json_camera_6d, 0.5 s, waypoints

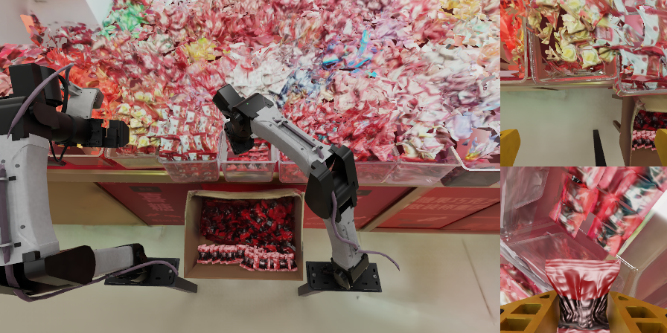R -42 -76 813, -16 20 97, 39 91 -12, 30. L -365 -79 630, 1 -2 100, 100 3 -1, 94. Camera 835, -1 -49 -87
{"right": {"position": [-0.042, -0.076, 0.813], "rotation": [0.905, -0.359, 0.229, 0.393, 0.911, -0.123], "gripper": 0.030}, "left": {"position": [-0.365, -0.079, 0.630], "rotation": [0.032, -0.999, -0.021, 0.999, 0.032, -0.008], "gripper": 0.094}}

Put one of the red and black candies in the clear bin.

{"right": {"position": [-0.041, -0.107, 0.797], "rotation": [0.924, -0.302, 0.236, 0.326, 0.943, -0.070], "gripper": 0.017}, "left": {"position": [-0.365, -0.079, 0.630], "rotation": [0.032, -0.999, -0.021, 0.999, 0.032, -0.008], "gripper": 0.094}}
